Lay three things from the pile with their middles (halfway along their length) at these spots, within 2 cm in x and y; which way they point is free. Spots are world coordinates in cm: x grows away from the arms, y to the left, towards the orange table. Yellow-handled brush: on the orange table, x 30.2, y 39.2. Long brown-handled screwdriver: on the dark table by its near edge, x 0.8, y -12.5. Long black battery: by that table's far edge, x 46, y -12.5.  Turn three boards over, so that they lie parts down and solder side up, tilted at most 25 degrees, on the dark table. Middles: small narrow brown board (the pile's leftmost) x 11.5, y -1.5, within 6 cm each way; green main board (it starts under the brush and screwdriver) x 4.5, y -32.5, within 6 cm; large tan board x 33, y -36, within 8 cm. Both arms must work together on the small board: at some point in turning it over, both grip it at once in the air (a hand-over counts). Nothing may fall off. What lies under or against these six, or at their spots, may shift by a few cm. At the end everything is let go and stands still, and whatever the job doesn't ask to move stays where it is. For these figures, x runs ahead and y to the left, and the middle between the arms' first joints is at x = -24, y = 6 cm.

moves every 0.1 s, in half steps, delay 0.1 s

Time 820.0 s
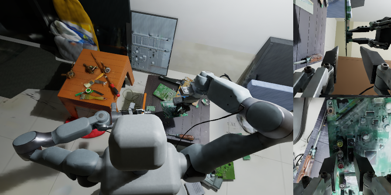C560 R547736362471595492479502598023e597615298 L516731360596517521516401503031e363707303

hold
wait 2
L512504503
L524506507
L551510510498502498500
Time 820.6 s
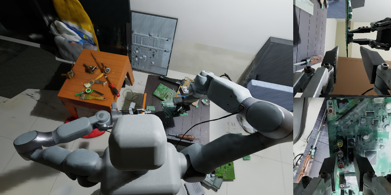C560 R547736363471595492479502598023e597615298 L516731360596517521517401503031e364708304

L567516515
L561514511
L549512510e538550532
L534508506e529544517
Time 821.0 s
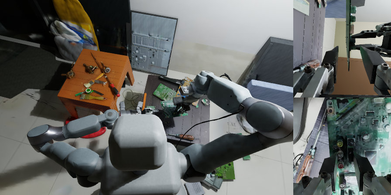C560 R547736363471595492479502598023e597615298 L529734363596517520516401503031e371716315

L522502505
L510500502500500498469
L506500500500500498469
L502500498498500500481
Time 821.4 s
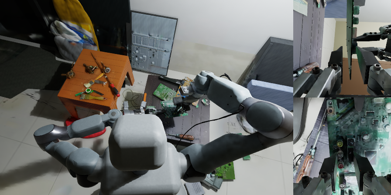C560 R547736363471595492479502598023e597615298 L532734364597516521516401503011e375721318

hold
hold
Le502510496
Le502510496
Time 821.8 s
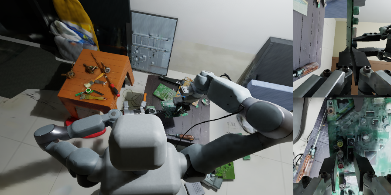C560 R547736363471595492479502598023e597615298 L532734364596516521516401504003e375721318

hold
hold
hold
R500500500500500500520
R500500500500500500520
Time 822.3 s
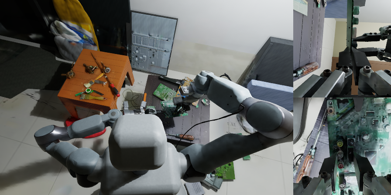C560 R547736363471595492479502598023e597615298 L532735364596516521516401504003e375722317

R500500500500500500518
R500502500500500500506
R504482502
R510464504 Le504512494
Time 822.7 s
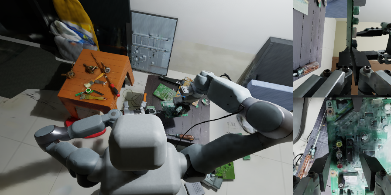C560 R547735363471595492479502598041e597615297 L532735364596517520516401505003e375722317

R529432519504494498500 Le504514492
R545410528506490496500
R555440561515476489500e506504498 L500498502512502501498
R558480581523462485500e505510530 L500500502522506503498
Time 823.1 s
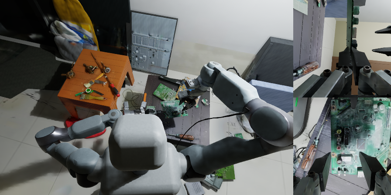C560 R554722367474596493471499596041e597614293 L533735364597516520516401502003e375724316

R552504582521458483505 L500500502542512508498
R552508584521458483505 L498500502559516513498
R550512582521456483506 L500498502563516513498
R550512582521456483500 L500498504565516513498e504504504
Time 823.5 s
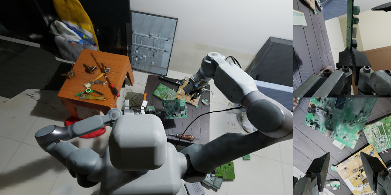C560 R566722384488599503442490581045e597616300 L533735363597517516521408467003e375723318

R548512580521456483500 L500500502565518511498e506508502
R548512582521458483500e539542530 L500496504565518509498
R542530580519460485500e550554536 L506500506565518511498
R534546580519462487500 L514500505565518509498
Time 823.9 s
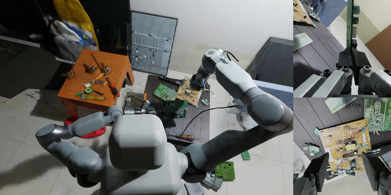C560 R577725401499598518418489556048e602622306 L533735363598518511521438424003e377723319

R515568557512474491505 L528500505566520507498e525510529
R498584538504486496505 L536504506567520509498e534514534
R489592525 L544500508564518507498
R487592519e509542552 L546500508564520505498
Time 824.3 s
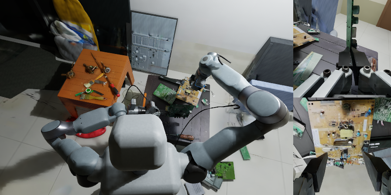C560 R580738413502596526409491540052e606630315 L539736364598521506510485402003e382724326

R488568511e508536538 L548502506564522505498
R490548506 L547506510566520505498
R496522504 L546508508566520503498e542506536
R500510500 L546512506564522503498e544510532
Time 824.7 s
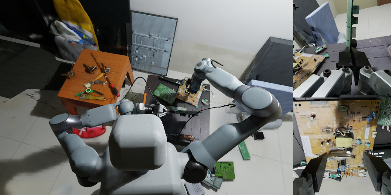C560 R578750416502597526409491540052e607635322 L549737365597522502494534406003e390723336

L546518508564520501498
L546526508566520501498
L546532506564522501498
L546530508564522499498
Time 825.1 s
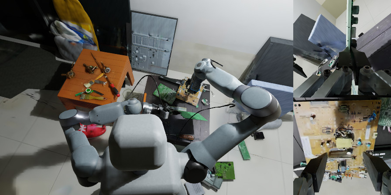C560 R578751416502597526409491540052e607636322 L559741365597524497480575437003e399724342

L547532510564522499498e549510524
L546534508564522499498e551512522
L545540510558520497498
L538550508554518497498
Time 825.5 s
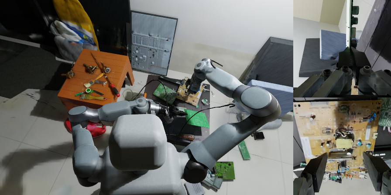C560 R578751416502597525409491540052e607636322 L569748366596526493473595484003e409725348

L520556507528510499498
L504556504
L498542504
L500522500e504520490
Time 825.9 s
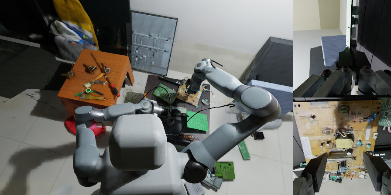C560 R578751416502597525409491540052e607636322 L573759367596527491473596503003e414727349

L500504500e502514492
hold
L500496504
hold
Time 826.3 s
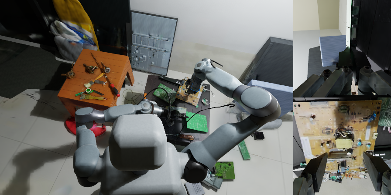C560 R578751416502597525409491540052e607636322 L573761366596527491473596503003e414729348

hold
L500496500
L500496500
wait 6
R500512502 L500504500
R500524506 L500508500
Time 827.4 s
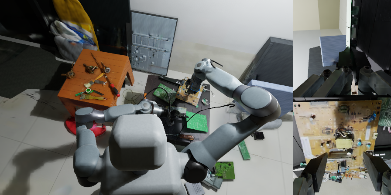C560 R578751416502597526409491540052e607636323 L573761366596526491474596503003e414729348

R500550510496502500500 L498518502500500506514
R499566516496504498500 L496526500501500512509
R501562514 L494530500503500514507
R500550510 L494530500503500512500
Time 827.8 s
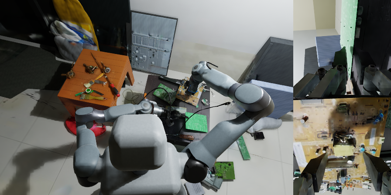C560 R578761419503597524409492541052e605639329 L572764367595531491469595503011e415729348

R502532508 L490530498500500510500
R502520504 L484528501500500510500
R502508504500500500460 L466516506500500508500
R500502502500500500460 L452504506
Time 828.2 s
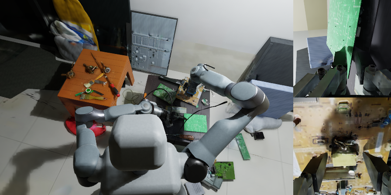C560 R578767420503597524409492542047e604642333 L570769367592537491463593504011e413727348

R500500500500500500460 L444486507e451492480
R500498500500500500464 L444468505e449488478
R498498500500500500464 L458468504
R498498500500500500464 L472478501
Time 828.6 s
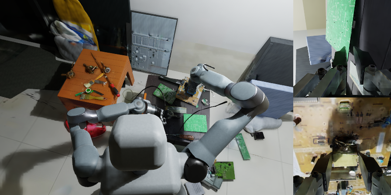C560 R579768420503597524409493542036e604643333 L559765368592538492462592504011e405725345

R500498500 L488490499
L496498502
hold
hold
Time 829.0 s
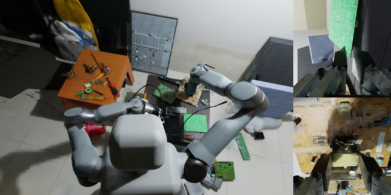C560 R579767420503597524409493542036e604642333 L557763368592538491462592504011e401724344

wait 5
R500484498 L484492501500494498500
R498468496 L470480501500490494500
R490434490500504500490 L440460503501482488507
R483410483498510502490 L418442506503476486507
R460414468494524504490 L404434503501474484510
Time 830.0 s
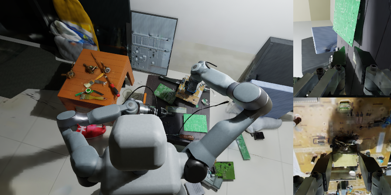C560 R577758418503597522411493544036e603638329 L547758370594533502467594501015e392723337

R442430451490538504490 L406428499503474482506e411490400
R427446441488542505490 L406432499503472484508e417488396
R429450441490542504490 L406432499501472482505
R431454439490542502490e479472487 L422422504501476484507
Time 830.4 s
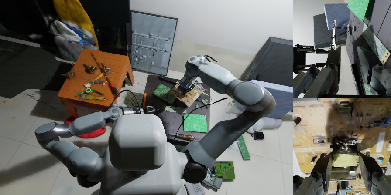C560 R565744407504599514428493569036e598629325 L527744372595522522478598497025e374719318

R429454439488544505490e479476489 L438418511501478488500
R427454441488542507490 L479428511504490492500
R433454445490540504490 L508452508
R452468460492530502490 L512474505
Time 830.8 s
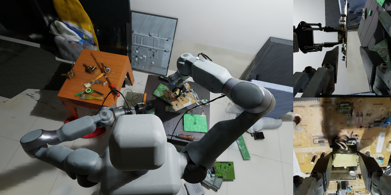C560 R551735395503600504455498589036e594624322 L517731375593515534486599495030e367713308

R469480475496518500490 L504488502e504510500
R487492489498508500490 Le502510496
R496496496
hold
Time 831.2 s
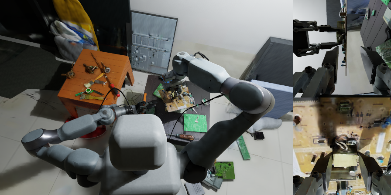C560 R545731390502600500466500594036e591621321 L518729375593515534486599495030e368714309

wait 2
L512500503
L524502509
L545504518498500500500
L561508525
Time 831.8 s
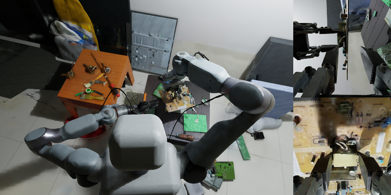C560 R545731390502600500465500594036e591621321 L522729376593515533486599495030e370717313

L557506523
L543508520498500502500
L527508517
L519504511e519518513
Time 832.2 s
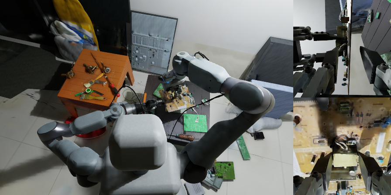C560 R545731390502600500465500594036e591621321 L533730380593516532486599494030e378722322

L508504508500498500470e510514504
L502500504500500498470
L498500504500500500481
L498500504
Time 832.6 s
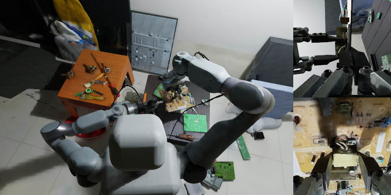C560 R545731390502600500465500594036e591621321 L535730380593516532486599494002e380724324

L498500504
L498500504
L498498504
L498500504
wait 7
R500500500500500500517
R500500500500500500517
R500500500500500500515
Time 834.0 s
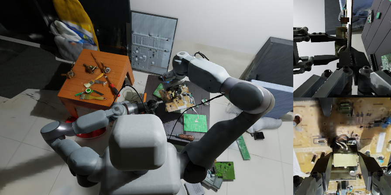C560 R545731390502600500465500594042e591621321 L535731381593516533485599494002e380724324

R500500500500500500505 L502494494
R500482498 L502494492
R500464498e485482483 L502496494
R505442530500510506500e484484491 L502496496
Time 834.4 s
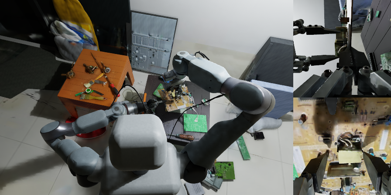C560 R545729390502600500465501594051e591621320 L534731381593516533485599494002e380724323

R519434559500522508500 L502496496
R533464597501534514500 L502496496
R540500614499540518500 L502496496
R548524618497542518500 L502496496490500496499
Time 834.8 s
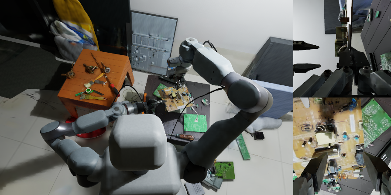C560 R548720403494600500482499598051e589622323 L534731381593516533485599494002e380724323

R544526618499542518500 L502496496480498493499
R539544610501540518500 L502498496463496488499
R537562602501540518500 L504500492447494483499
R530584587501536516496 L504500492441494481499
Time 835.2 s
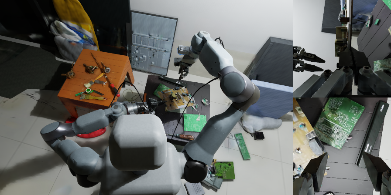C560 R556727425480598502511500599051e590633337 L534731380593517532493596472002e380726323

R524596575503530514500 L504500490439494481499
R517604559503526514500 L504498492439492481499e513538481
R514606551503524514500 L504498492441494481499e515542479
R512582535502518510500 L503496488439494479499
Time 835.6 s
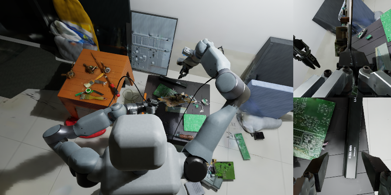C560 R561747440471595510532500595049e592647346 L535731379594517529507573432002e382731320

R507554524502512506500 L502498492439492481499
R499520514502506502500 L504498492439494483499
R498506504 L506496490439494483499
L504496492439492483499e525544479
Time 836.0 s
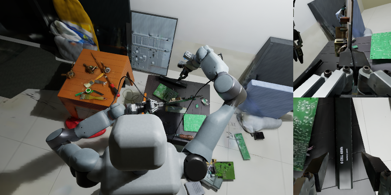C560 R562756444469594513540501592048e593654349 L535731377595518526520533408002e385737317

R496500502 L504496490439492483499e527544477
R496500502 L505492488439494481499
L504494490439494483499
L504496492439492483499
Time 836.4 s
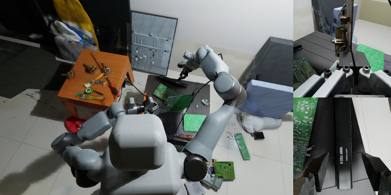C560 R562756444469594513540500592048e593654349 L535731375595518524527485405002e389745313

L504496492439492483499e512516491
L503496488437492483499e506506496
L502500490439492487499
L505496488439494485499
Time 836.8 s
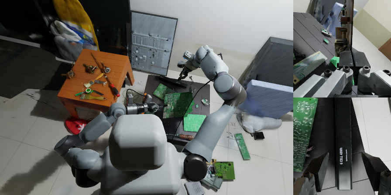C560 R562756444469594513540500592048e593654349 L535732374596519522529441425002e392749311

L507490488439494483499e504504502
L504494492437492485499e490488508
L502498492437492489499
L504498490439492489499
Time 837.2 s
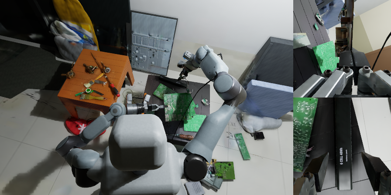C560 R562756444469594513540500592048e593654349 L536732372596519519525411463002e393750310

L504492492441492487499
L504492492457494488499e496496502
L504494496474496491499e496496502
L504496496488498497499
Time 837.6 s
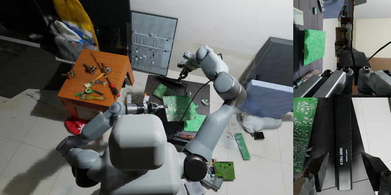C560 R562756444469594513540500592048e593654349 L536731370597519518519402499002e394750310

L504494498
L504492496
L504492496
L504492496
L504492496
L504492496
L504494498
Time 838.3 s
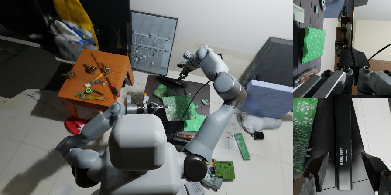C560 R562756444469594513539500592048e593654349 L536732370596519518519402503002e393750311

L504498498
hold
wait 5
R496512500
R492524502
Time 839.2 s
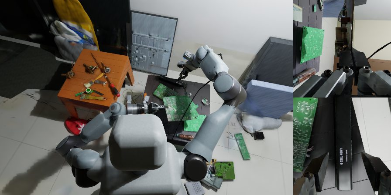C560 R562757444469594513540500592048e593655350 L536731370597519518518402502002e393750311

R482550503
R476566507
R478562505
R486548507
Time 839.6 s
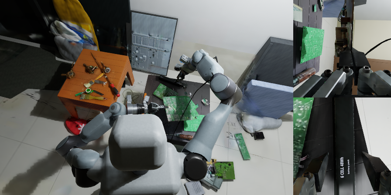C560 R558767445469594513539500592048e591659352 L536731370597518518518402502002e393750311

R492528506
R496518504
R498506504500502500460
R500502502500502500460
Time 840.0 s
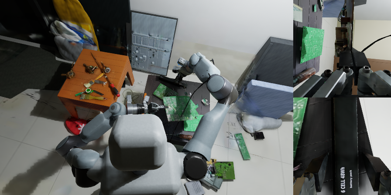C560 R556773446469594513539501592043e590663355 L536731370597518518518402502002e393750311

R502500502500500500463
R504500502500500500465
R504500502500500500465
R502500500500500500465
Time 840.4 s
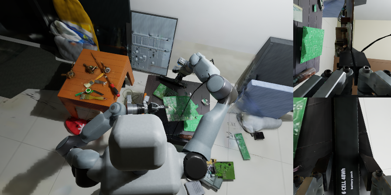C560 R556773446469594513540501592036e589663355 L536731370597518518518402502002e393750311

R502500500
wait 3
R500486502
R496474504
R475454513500494500490
R457442524502486500490
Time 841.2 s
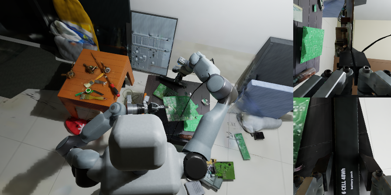C560 R555771446469594511539502592036e588663355 L536731370597518518518402502002e393750311

R434458533504476500490
R424480538504470500490
R439510527500478500490 L511504515
R465524524500490500490 L522510531
